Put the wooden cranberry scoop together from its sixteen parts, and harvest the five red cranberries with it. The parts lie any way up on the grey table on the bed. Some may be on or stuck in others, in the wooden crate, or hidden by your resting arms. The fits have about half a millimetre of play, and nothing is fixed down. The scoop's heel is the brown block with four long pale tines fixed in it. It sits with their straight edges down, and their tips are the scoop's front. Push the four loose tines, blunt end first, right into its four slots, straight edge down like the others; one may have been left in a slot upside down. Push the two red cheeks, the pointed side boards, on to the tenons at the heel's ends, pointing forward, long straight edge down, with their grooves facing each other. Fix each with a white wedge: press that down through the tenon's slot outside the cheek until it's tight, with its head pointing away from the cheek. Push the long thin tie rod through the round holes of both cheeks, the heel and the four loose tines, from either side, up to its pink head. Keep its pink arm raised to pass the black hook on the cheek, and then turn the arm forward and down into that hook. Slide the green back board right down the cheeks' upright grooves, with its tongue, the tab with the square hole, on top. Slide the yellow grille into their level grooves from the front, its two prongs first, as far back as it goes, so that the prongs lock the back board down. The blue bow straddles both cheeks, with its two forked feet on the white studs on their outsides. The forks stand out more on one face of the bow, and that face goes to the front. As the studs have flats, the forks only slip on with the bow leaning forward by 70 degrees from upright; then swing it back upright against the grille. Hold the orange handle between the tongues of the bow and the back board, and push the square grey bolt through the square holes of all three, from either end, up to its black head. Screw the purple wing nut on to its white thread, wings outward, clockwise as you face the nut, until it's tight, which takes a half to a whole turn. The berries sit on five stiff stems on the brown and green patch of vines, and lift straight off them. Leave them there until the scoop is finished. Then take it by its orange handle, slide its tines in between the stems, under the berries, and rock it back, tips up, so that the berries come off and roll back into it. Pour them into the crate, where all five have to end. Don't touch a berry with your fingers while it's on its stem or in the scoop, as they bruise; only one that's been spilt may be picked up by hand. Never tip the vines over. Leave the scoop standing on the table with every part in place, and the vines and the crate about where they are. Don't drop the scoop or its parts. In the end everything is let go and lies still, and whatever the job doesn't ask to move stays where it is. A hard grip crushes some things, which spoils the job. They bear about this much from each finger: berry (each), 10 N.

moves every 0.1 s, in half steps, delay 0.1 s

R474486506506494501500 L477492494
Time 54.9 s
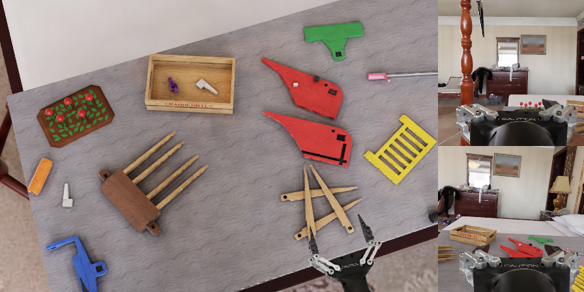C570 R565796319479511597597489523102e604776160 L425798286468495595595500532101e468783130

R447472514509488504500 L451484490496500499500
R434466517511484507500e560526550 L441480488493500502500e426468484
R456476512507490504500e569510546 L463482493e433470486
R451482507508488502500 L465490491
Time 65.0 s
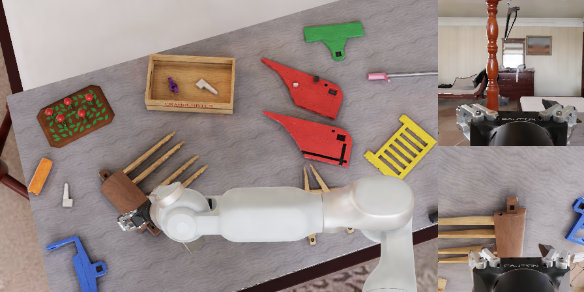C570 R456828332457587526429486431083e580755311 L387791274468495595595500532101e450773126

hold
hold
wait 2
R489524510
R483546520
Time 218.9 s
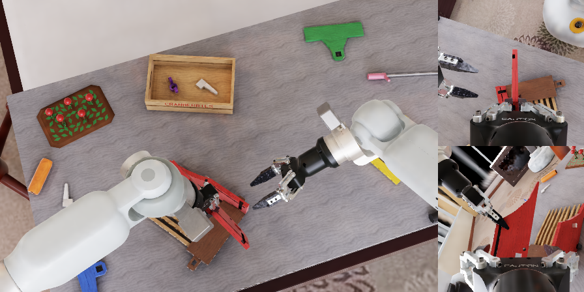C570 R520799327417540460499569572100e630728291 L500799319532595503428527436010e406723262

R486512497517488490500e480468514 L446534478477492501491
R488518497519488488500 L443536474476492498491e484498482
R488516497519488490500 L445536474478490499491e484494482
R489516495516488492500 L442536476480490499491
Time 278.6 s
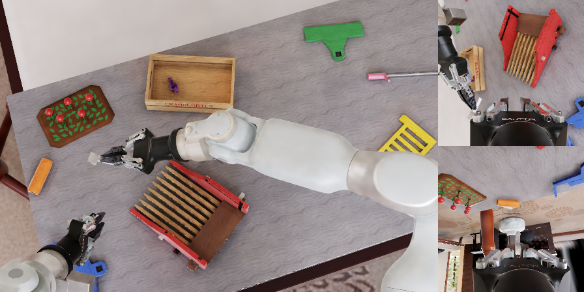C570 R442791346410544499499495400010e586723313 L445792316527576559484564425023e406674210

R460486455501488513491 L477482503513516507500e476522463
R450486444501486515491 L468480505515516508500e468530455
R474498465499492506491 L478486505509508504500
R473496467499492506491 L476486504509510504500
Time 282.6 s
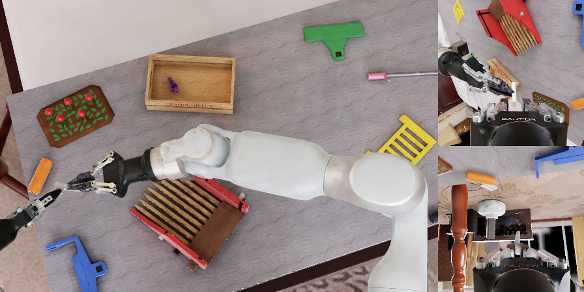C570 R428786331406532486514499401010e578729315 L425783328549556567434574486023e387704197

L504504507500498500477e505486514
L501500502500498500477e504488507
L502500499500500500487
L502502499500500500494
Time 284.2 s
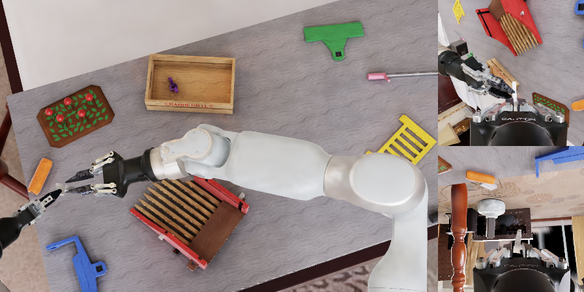C570 R428786331406531486514499401021e579729314 L425784329548556567434574485007e387702198

hold
R514496501
R526492504
R522494503
R516494500
R517496498
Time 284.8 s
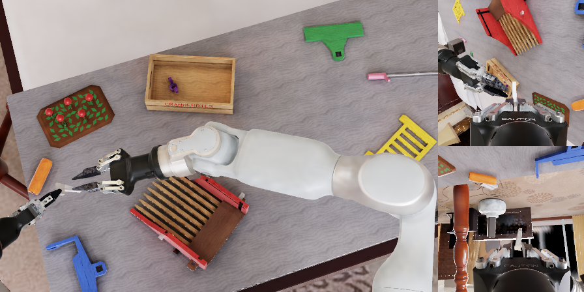C570 R432784332406531486514498401021e583728314 L425784329548556567434574485007e387702198

R518496500
R516496500
R515496499
R515496499
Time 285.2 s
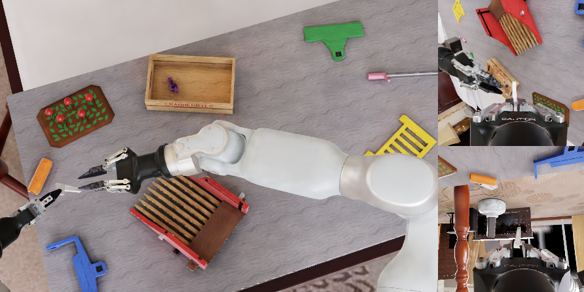C570 R436783332406531487514498401021e585727314 L425784329548556567434574485007e387702198

R515498499
R511498498
R505500497
hold
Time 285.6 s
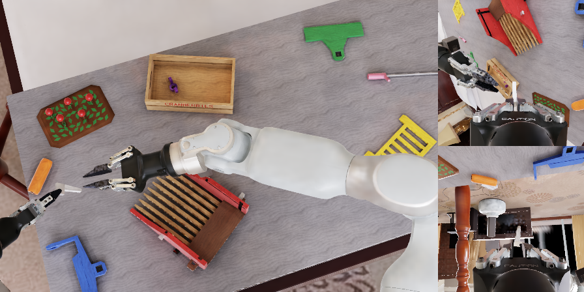C570 R438782333406531487514498401021e588726313 L425784329548556567434574485007e387702198

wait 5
R525508498502498490500 L489472503500504500494
R548516495505496481500 L476444504498506501494
R558512498508496477500 L464426512499504504494
R538506495505498487500 L475452510
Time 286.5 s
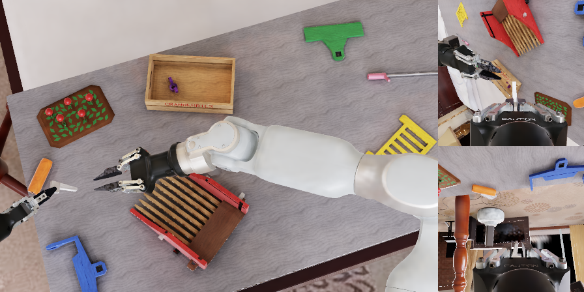C570 R446786331411542485516500401021e591722312 L423775329551558564433573486007e389698199

R538514495505498487500 L485460503499510504494
R555534493505496479500 L493456494495520505494e525450531
R563534495506496477500 L485442501496520507494e554406556
R538520497503498486500 L484470500494512507494
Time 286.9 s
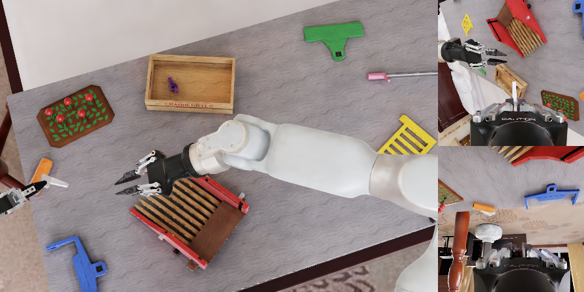C570 R456791330417554485519501402021e595717310 L422765329557559556431572494007e393690203

R536522494503496486500e516494494 L487490495496512509494
R551534494505496479500e518492492 L503490488497518505494
R559534496505496479500 L505484489496522507494e557442561
R536520494503496486500 L497492495496514507494e539464542
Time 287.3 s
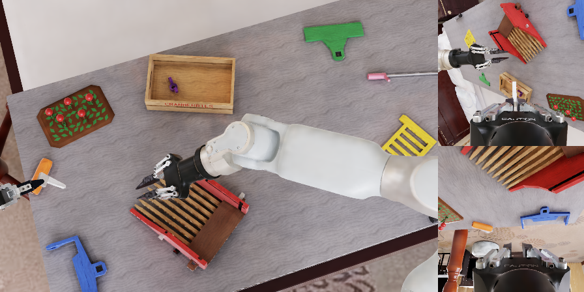C570 R466797329426565485522502402021e598714308 L424761327562563547428570502007e402679212

R538526497503498486500 L498498493498512508494
R551536494507496481500 L510496486501518504494
R562542492506496477500 L517490490503522505494
R538526495503498486500 L510494494501514502494e519488525
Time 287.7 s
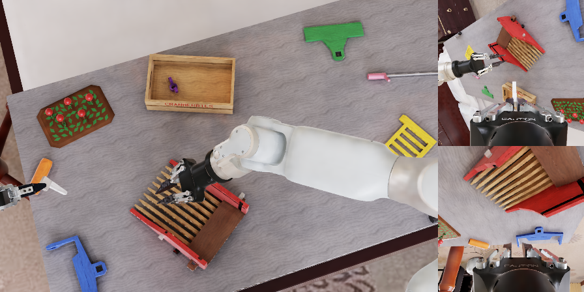C570 R476805328436575485525502403021e600710307 L425760325564566539426566512007e406675217

R536526496503498486500 L512498493503514503494e521484522
R551538494505496481500 L516504485507518506494
R557542493505496479500 L520502484507520506494
R536528494503496486500 L517500490503514503494e510494511
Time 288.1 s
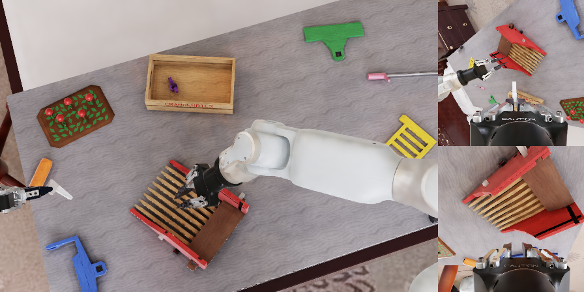C570 R486812327446583487527502404021e600708306 L429759323567566534426563524007e408674220

R534530494504496484478 L521504489508514502494e509492504
R547540493507496481478 L527512482511516505494
R554546490505496479488e502502500 L532512477511518505494
R535530492503498486500e502506500 L522506485508512502494
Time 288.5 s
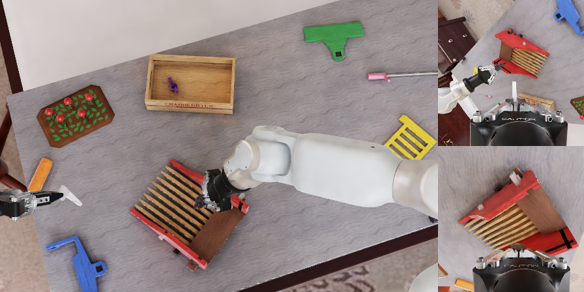C570 R496820326458590489530502405000e600706305 L435760321569566531428558537007e409673219

R527534492503498488500 L527510484512510503494
R539550493504496484500 L536516478517512506494
R546558491504496483500 L548518471519514507494
R525548492501498488500 L553524470521512507494e470522445
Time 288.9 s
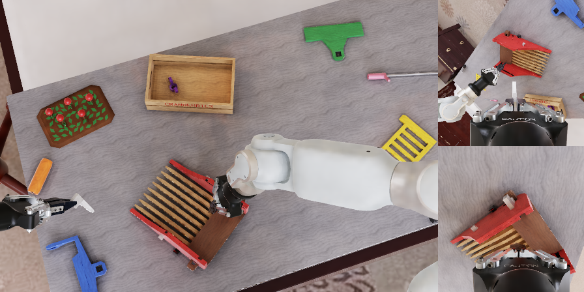C570 R503829325467594491532502405000e598707306 L441763318568565533429550549007e406674213

R502536492 L558532467523510508494e462532435
R494526499 L557526471521508505494
R496518499 L557528471519504507494
R496512499 L555536470520502509494
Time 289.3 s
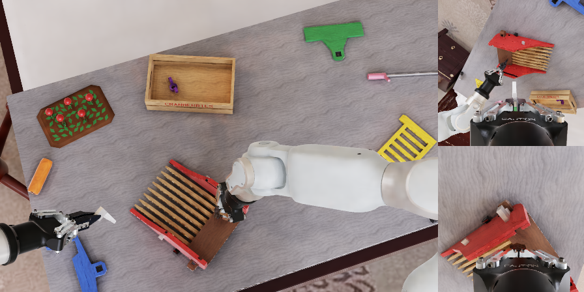C570 R503834324469595490532501405000e596709308 L451768314565563542428535559007e401678203

R498512500 L558542463520502509494e469540449
R498512500 L558544465518500509494e466548455
R498512500 L561542470517498506494
R498512500 L559546469517498508494
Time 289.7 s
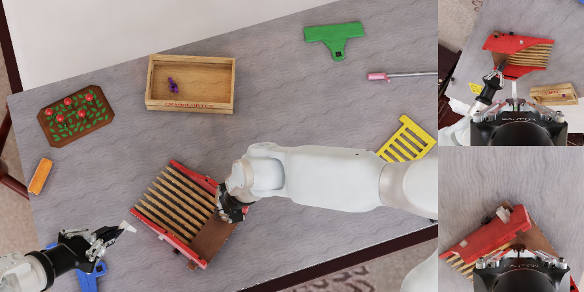C570 R503835325469595491532501405000e596710308 L462777309559561552425520563007e397684196

R499510498 L542532473509500504494
R501510496 L541536475505500503494e476536496
R503510497 L540546481511498507494e469546507
R503510497 L557552471511498505494
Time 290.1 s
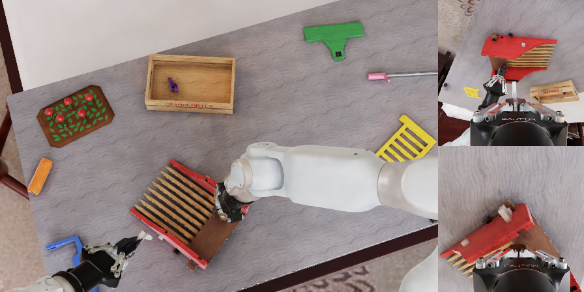C570 R502836325468594491532502405000e595711308 L469784305555559559423510563007e394689196

R503510495 L541536477505500503494
R503508495 L541538477504502501494
R503508495 L536548486507498504494e478540546
R503508495 L548562473503498503494e479546563
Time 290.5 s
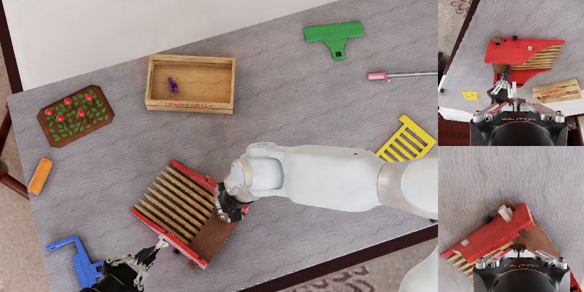C570 R502836325468594491533502405000e595711308 L477793302551558563421503562007e391694203

R503508495 L536538480
R503508495 L534544479500502500494
R503508495 L534554486505500503494
R503508495 L534550479
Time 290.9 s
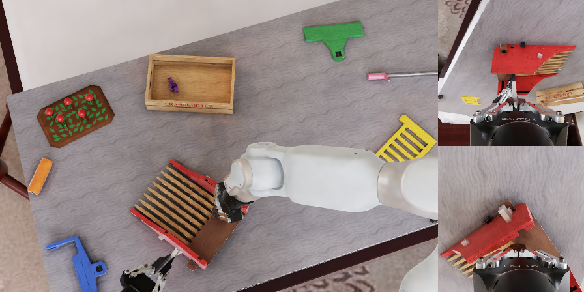C570 R502836325468594491533502405000e595711308 L483802299549556567420499560007e389701215

R503508495 L527546482
R503508495 L518546492
R503508495 L512548493
R503508495 L507526498
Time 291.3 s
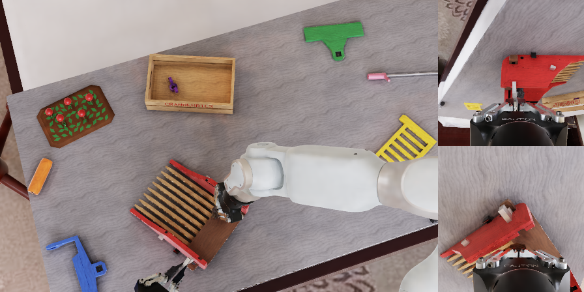C570 R502836325468594491533502405000e595711308 L488811297550556566421500561007e389707227

R503508495 L500522500
R503508495 L498524501
R503508495 L498526501
R503508495 L498520501e496522509
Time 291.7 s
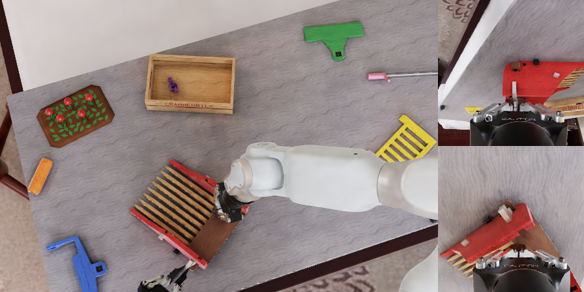C570 R502836325468594491533502405000e595711308 L488815296550556565421500561007e389710231

R503508495 L498518501e497520505
R503508495 L496518501
R503508495 L498518501
R503508495 L498518501
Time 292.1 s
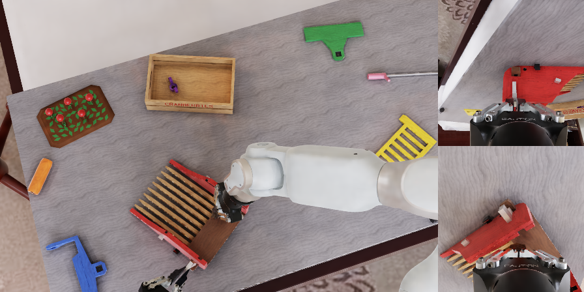C570 R502836325468594491533502405000e595711308 L488818296550556565421500561007e389713233

R503508495 L498512501
R503508495 L498504501
R503508495
R503508495
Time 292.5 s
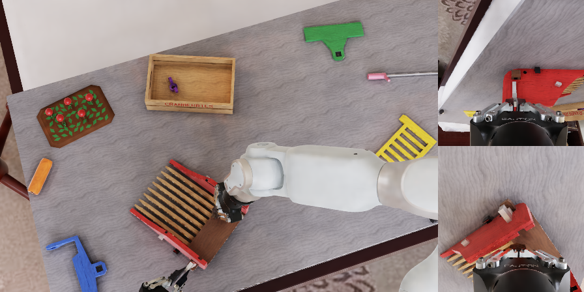C570 R502836325468594491533502405000e595711308 L488819297550556565421500561008e389714234

R503508495
R503508495
R503508495
R503508495
R503508495
R503508495
R503508495
R503508495
R503508495
R503508495
R503508495 L501506506
R503508495 L500510510
R503508495 L501508506
R503508495 L501508502498500501494
R503508495 L502512500
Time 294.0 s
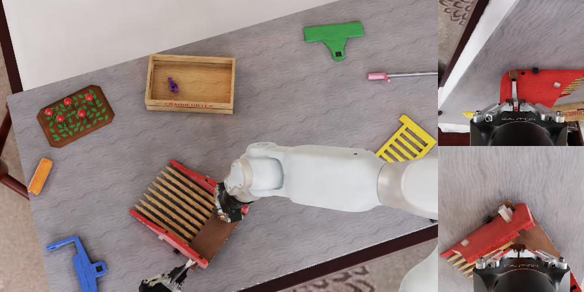C570 R502836325468594491532502405000e595711308 L488821298550557565421499561008e390715236

R503508495 L502514500498500501494
R503508495 L501516502495500503494
R503508495 L500514500
R503508495
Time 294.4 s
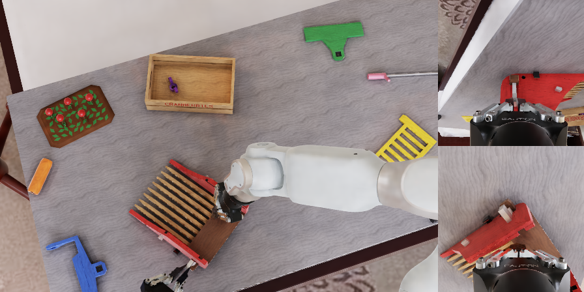C570 R502836325468594491532502405000e595711308 L489823298549559564421499561008e391715238

R503508495
R503508495
R503508495
R503508495
R503508495
R503508495
R503508495
R503508495
R503508495
R503508495
R503508495
R503508495 L501506502495498503494
R503508495 L503512505490498508494
R503508495 L505512505490500508494
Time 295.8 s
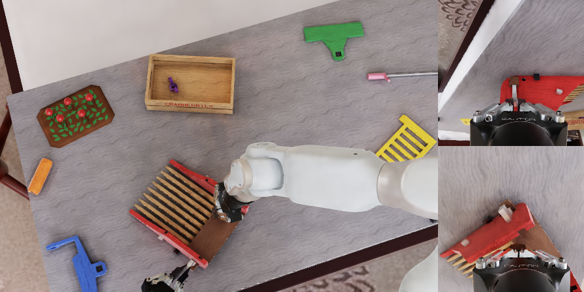C570 R502836325468594491532502405000e595711308 L489825299547563562420500560008e392715240

R503508495 L505512505492502506494
R503508495 L503512503495502505494
R503508495 L501510502
R503508495 L502512500498500501494
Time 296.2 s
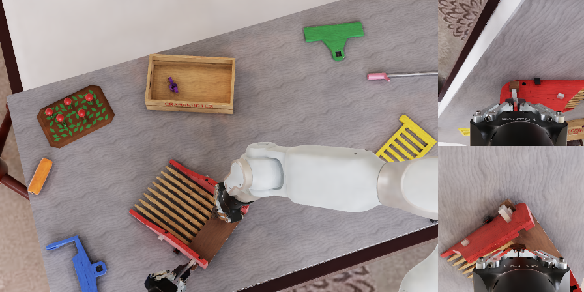C570 R502836325468594491532502405000e595711308 L489827299545567559421500561008e394713244

R503508495 L502512500497500503494
R503508495 L500510500
R505508495 L498508500
R503508495 L498506500
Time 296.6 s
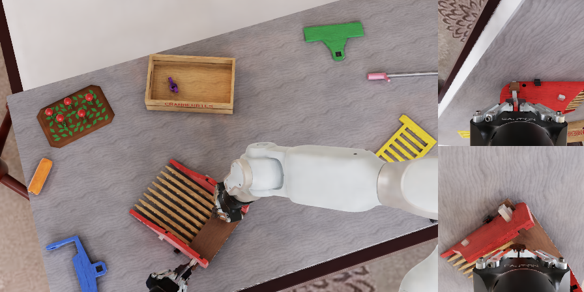C570 R502836325468594491532502405000e595711308 L490828300544568559420499561007e395714245

R503508495 L498506500
R503508495 L498508500
R504508493 L498508500
R504508493 L498506500
R504508493 L498506500
R504508493 L498506500
R504508493 L498506500
R504508493 L498506500
R504508493 L498506500
R504508493 L498506500
R504508493 L498506500498500500514
R504508493 L498506500498500500514
R504508493 L498506500500500500510
R504508493 L503502497
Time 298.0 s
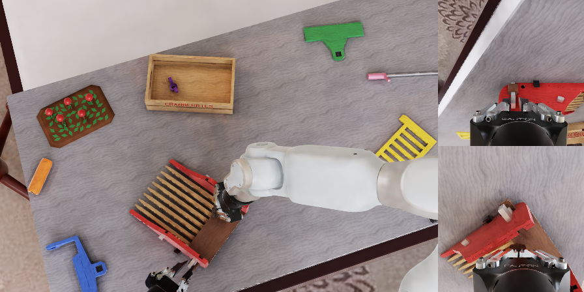C570 R502836325468594491532502405000e595711308 L489829300544568558420500561019e395714245

R504508493
R504508493
R504508493
R504508493 L494488490
R504508493 L486478482
R504508493 L485472478
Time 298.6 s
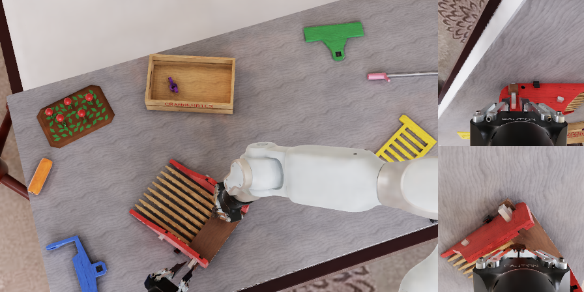C570 R502836325468594491532502405000e595711308 L488827298544568558421500561019e394713243

R504508493 L485474476
R504508493 L499482494
R504508493 L513492514
R504508493 L519496523
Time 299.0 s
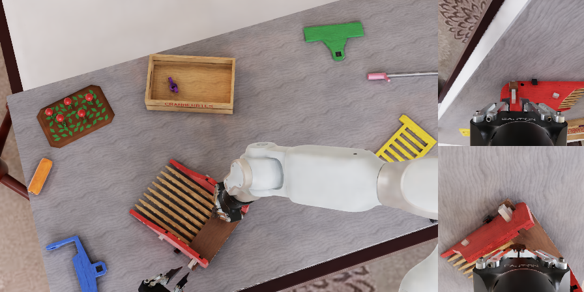C570 R502836325468594491532502405000e595711308 L488823297544568558420500561019e393710239

R504508493 L517500525
R504508493 L514500520
R504508493 L508500510500500502481
R504508493 L501500504500500502481
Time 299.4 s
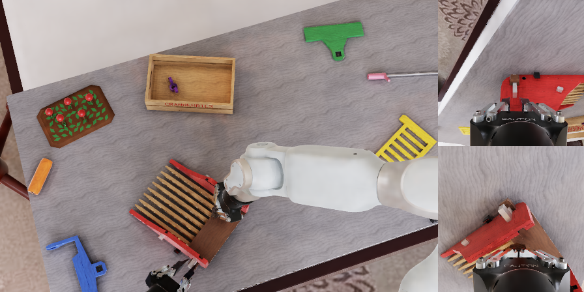C570 R502836325468594491532502405000e595711308 L490823300544569558421500561011e394710243

R504508493 L500500502500500500490e495506495
R504508493 Le495506495
R504508493
R504508493
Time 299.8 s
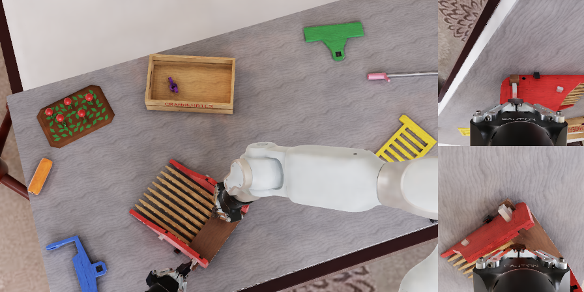C570 R502836325468594491532502405000e595711308 L490823300544569558421500561000e394711243

R504508493 L500504502
R504508493 L502510500
R504508493 L500514500
R504508493 L498514500
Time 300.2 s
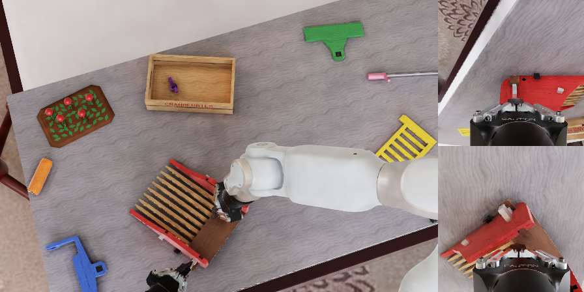C570 R502836325468594491532502405000e595711308 L490825300544569558421500561000e394712244

R504508493 L497514497
R504508493 L493518494
R504508493 L493518494
R504508493 L492516492
